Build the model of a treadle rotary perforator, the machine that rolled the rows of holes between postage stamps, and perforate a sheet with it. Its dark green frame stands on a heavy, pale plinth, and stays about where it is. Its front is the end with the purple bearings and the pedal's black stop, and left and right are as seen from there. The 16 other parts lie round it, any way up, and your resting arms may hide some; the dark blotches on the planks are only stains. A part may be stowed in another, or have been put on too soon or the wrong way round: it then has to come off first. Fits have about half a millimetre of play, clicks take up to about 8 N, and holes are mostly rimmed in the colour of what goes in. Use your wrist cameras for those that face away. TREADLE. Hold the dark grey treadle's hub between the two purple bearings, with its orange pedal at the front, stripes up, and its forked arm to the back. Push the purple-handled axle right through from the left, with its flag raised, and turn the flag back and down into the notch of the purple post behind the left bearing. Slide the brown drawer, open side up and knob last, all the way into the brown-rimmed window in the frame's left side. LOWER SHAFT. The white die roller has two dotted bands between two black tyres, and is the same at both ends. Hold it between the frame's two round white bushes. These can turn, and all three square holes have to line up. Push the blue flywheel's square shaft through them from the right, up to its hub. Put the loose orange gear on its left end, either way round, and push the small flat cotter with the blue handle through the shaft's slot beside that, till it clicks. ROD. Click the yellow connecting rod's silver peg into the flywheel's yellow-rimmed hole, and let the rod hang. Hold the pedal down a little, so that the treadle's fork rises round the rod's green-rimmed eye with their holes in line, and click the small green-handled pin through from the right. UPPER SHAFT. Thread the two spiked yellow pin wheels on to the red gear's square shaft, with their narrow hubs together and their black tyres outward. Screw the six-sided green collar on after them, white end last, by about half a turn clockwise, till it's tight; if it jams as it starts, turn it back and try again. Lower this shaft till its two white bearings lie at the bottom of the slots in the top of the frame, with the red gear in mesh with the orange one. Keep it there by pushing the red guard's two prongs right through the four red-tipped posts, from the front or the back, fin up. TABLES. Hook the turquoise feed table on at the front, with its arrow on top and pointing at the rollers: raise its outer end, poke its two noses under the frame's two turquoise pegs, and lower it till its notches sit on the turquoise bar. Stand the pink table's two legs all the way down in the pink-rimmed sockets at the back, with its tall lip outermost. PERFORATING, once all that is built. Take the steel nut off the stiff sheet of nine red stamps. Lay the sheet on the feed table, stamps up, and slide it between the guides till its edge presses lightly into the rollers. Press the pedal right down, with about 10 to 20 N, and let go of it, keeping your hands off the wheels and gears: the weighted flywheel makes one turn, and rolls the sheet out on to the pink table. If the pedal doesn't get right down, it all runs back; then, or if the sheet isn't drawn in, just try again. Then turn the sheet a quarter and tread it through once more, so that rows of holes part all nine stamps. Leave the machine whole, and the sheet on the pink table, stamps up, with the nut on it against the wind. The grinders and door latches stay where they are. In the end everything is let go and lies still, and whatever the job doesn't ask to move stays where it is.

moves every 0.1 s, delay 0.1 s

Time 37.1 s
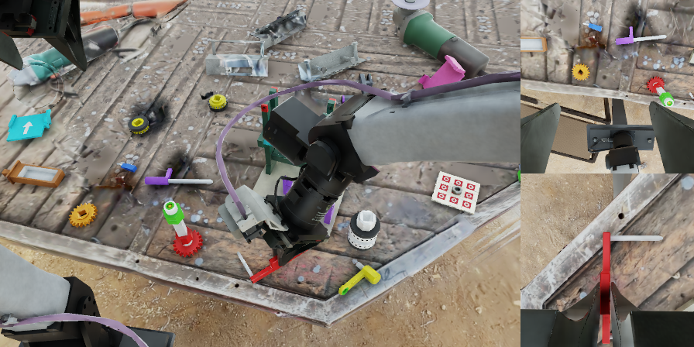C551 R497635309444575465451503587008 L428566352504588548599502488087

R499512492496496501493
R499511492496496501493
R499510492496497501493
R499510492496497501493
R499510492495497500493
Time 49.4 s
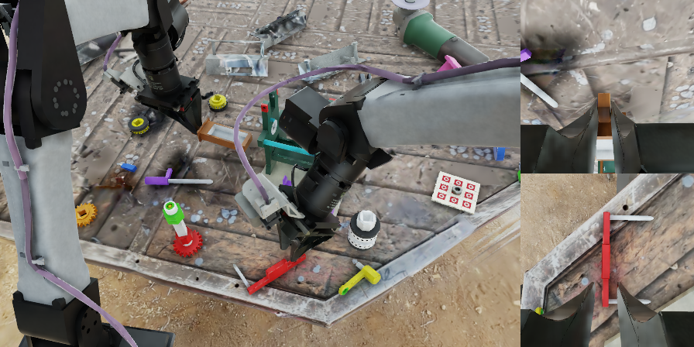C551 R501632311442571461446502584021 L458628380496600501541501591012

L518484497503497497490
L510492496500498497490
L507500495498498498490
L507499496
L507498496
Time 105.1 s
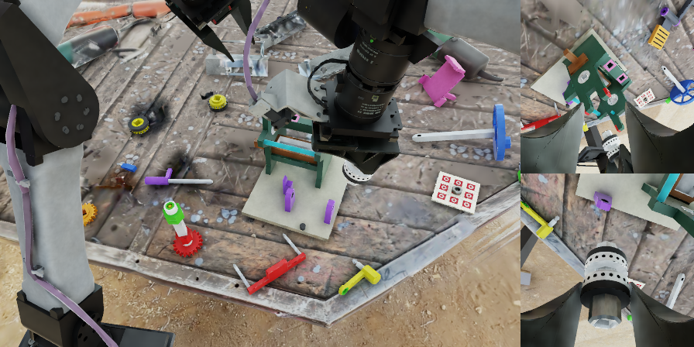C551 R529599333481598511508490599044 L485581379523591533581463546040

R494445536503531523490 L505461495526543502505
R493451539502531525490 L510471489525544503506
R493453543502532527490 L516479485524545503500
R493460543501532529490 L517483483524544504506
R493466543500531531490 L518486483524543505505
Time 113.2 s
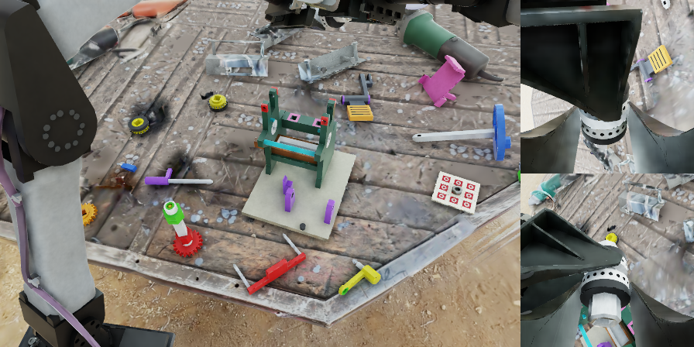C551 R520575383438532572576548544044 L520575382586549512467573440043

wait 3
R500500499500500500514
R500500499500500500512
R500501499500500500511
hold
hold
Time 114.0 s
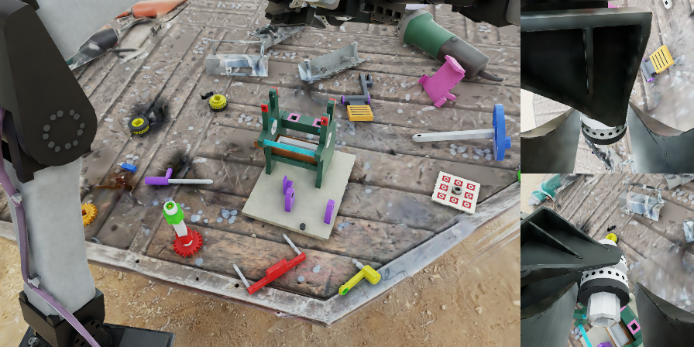C551 R520575383438531572576548544055 L520574382587548512467573440043

L500502500
R504490492501500500500
R507480485502500501500
R513478478503500500500
R519478473504499499500
R526486472502500498500 L499503500
R528492472500501497500 L499504501
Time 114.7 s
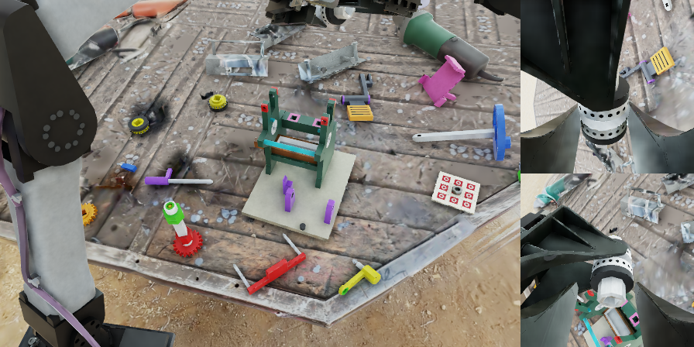C551 R524568378438529573576547545055 L521574382587548512468574441043

R534492483500505494500 L499504501
R538489493500509492500 L499504500
R539492498500510491500 L499503500
R540489499501510491500 L499503500
R541489496500510490500 L499503500
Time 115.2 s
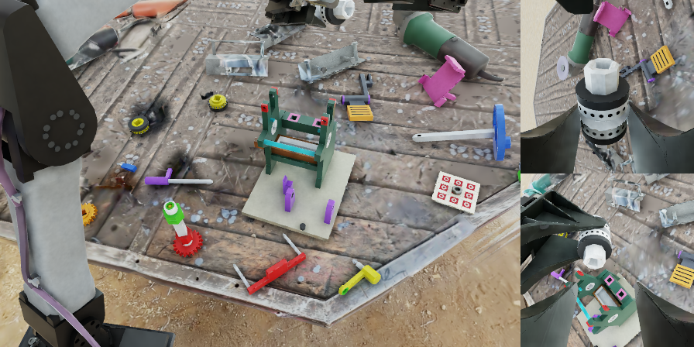C551 R537566372445536576581543538055 L520574382587548512468574441043

R541488495500510490500 L500503500
R540489493500510490500 L500503499
R540490492500510489500 L500503499
R540491489499509489500 L500503500
R539491488499509489500 L500503500
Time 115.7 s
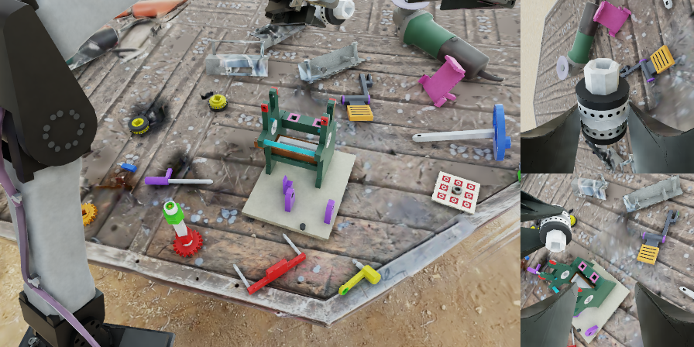C551 R551566369458547578589537526055 L520574382587548512468574440043

R539504487500510487500 L500503499
R538517486500511486500 L500502500
R535536482502512482494
R532549481503513478494
R534559479503516476494
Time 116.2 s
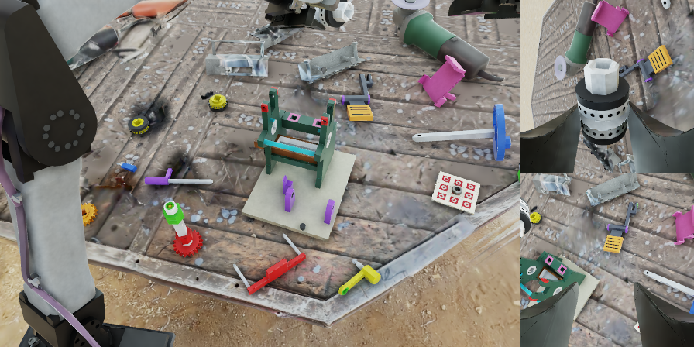C551 R564570365475549583596523515052 L520575382586549512467573440043

R537561478503518475500
R538565477502519475500
R540567477501520475500
R539576477498520475500
R538583476495520476500
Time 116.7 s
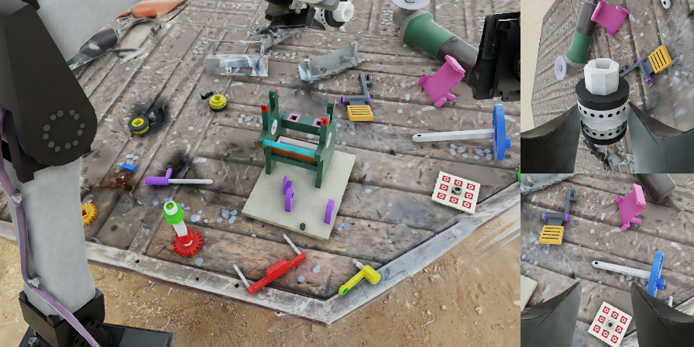C551 R576593359505543590600495496048 L520575382586549512467573440043

R536587469492520478500
R535590463490519480500
R533579464491518483500
R530565468492516484500
R527545478493513487500
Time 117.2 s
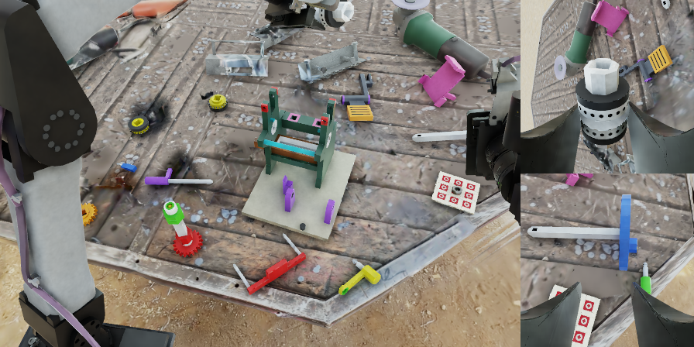C551 R588622351533538586593474475048 L520575382586549512467573440043

R526535484493511490500
R517517497496506494500
R510506506498502497500
R506502505
R504499505
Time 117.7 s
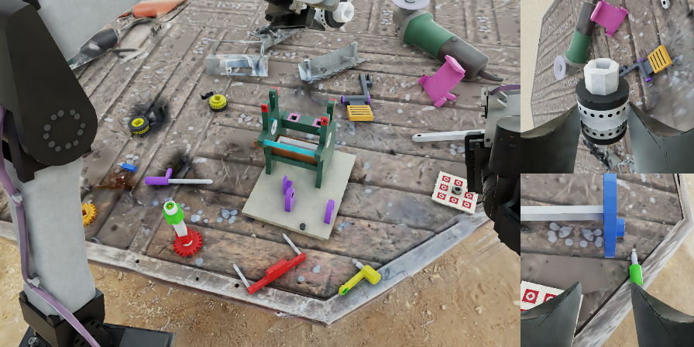C551 R593629350542536583589467469048 L520575382586549512467573440043

R503502501 L500498500
R504503500
R504503500
R504503500
R503503500
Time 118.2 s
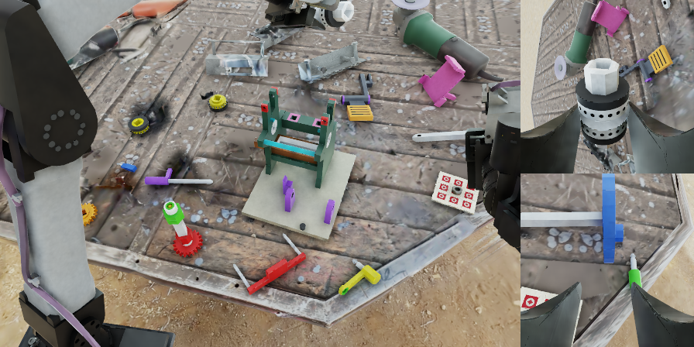C551 R594629351542536583589467469048 L520575382586549512467573440043

R502502500
hold
hold
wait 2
L501507496497497504490
L502514493494494508490
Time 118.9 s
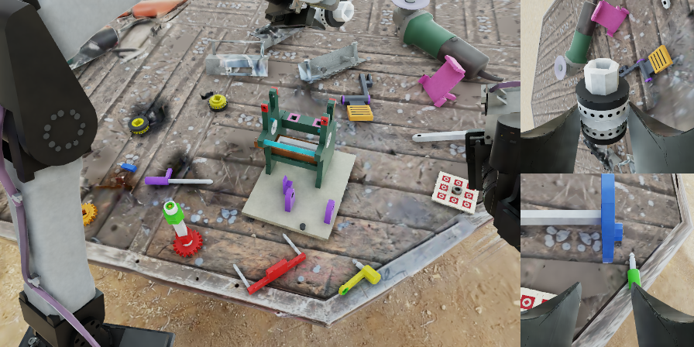C551 R594630351543536583589466469048 L520575382586549512467573440043

L497534494486490516490
L494551497481486522490
L489563497480482528490
L486567494481479532490
L485561490486480532490
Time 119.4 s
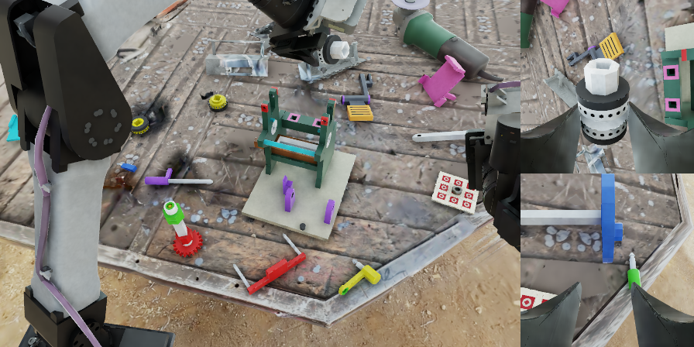C551 R594630351543536583589466469048 L518591377568573506458546422043

L485555490490481531490
L483537491495484524490
L483521492499487517490
L485508493501491509490
L487506492500493506490
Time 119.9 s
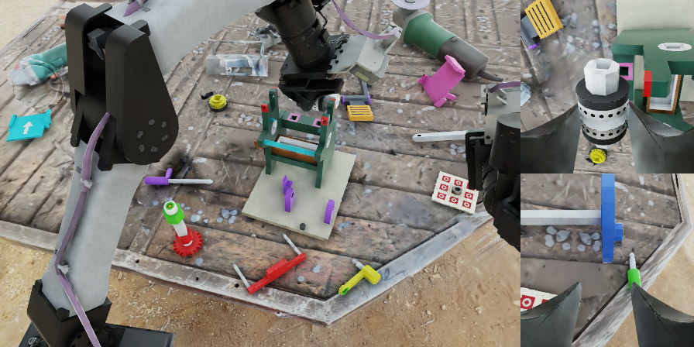C551 R594630351543536583589466469048 L515608372540591504460522411043

L491497494502495503490
L494488496503497500490
L496485496503497499490
L496485496503498499490
L496487496502498500490
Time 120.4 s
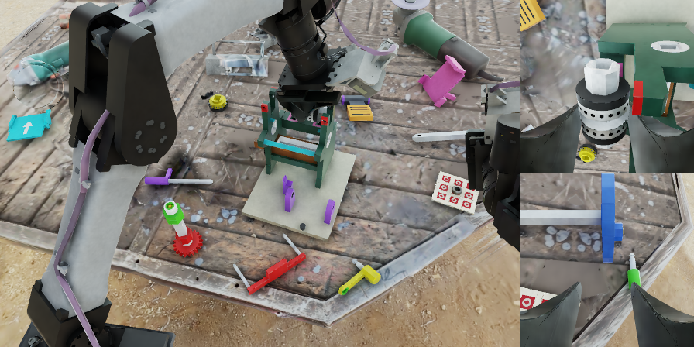C551 R594630351543536583589466469048 L513612371536593505462519410043

L496488496
L497489497
L497493497
L497498498
L498502498
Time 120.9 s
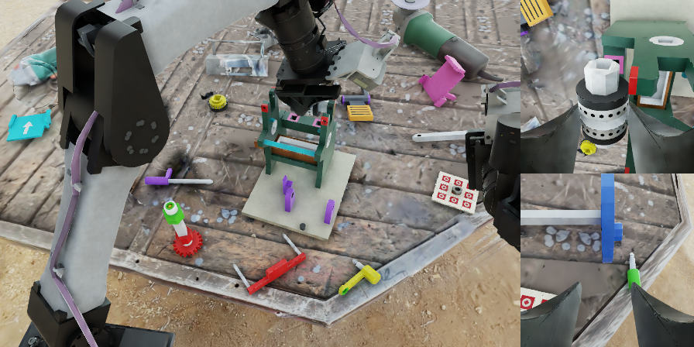C551 R594630351543536583589466469048 L513608370537593508463522410043

L499504499
L500503500
L500502500
hold
hold
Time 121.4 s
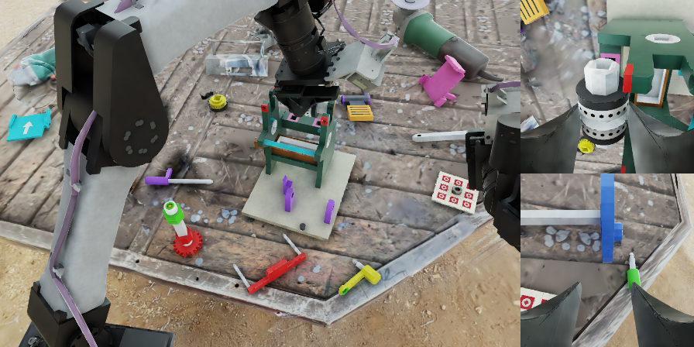C551 R594630351543536583589466469048 L512608370536593507463521409043

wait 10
R501501502
R503501504
R506504509500499502500
R507505514500497502500
R507508519500496503500
R505510522500495502500
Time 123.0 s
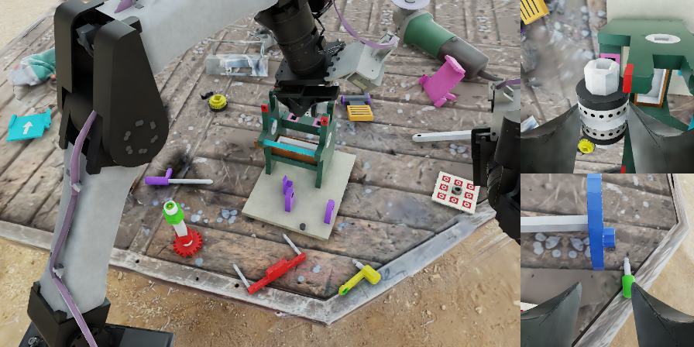C551 R598631354545536582588467467048 L512608370536593507463521409043

R503509521500495502500
R501509519499495501500
R499506514499496501500
R498504510500496501500
R497502506500497501500
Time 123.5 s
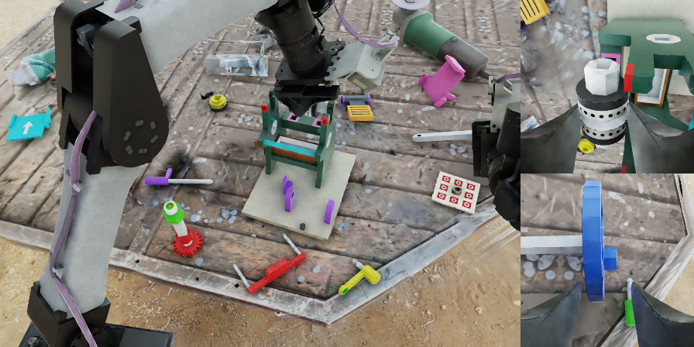C551 R601634360543537582589468468048 L512608370536593507463521409043

R496502504
R496501503
R496502502 L500502500
R496502502
R496502501
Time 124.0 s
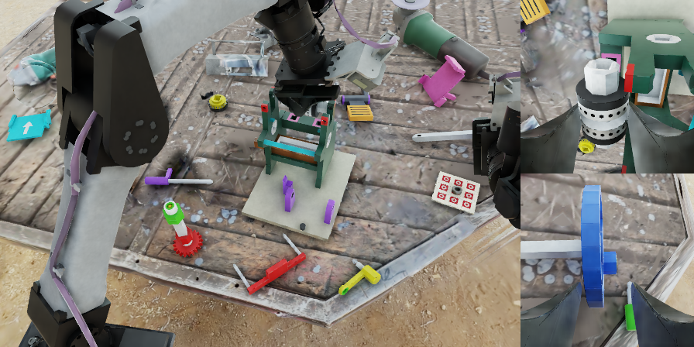C551 R602634361543536583589468468048 L512608370536593507463521409043

R496502501
R497502501
R498501500
hold
hold
